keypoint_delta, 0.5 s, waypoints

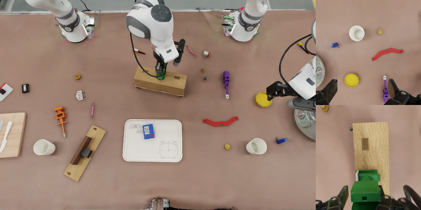R 0 863 504, -1 100 0, -23 0 -97, 51. L 428 669 250, 1 100 -4, -99 2 17, 84. Camera 1050, -2 94 33, 100 2 0

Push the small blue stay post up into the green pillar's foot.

R497493497503501502501499494 L500500500
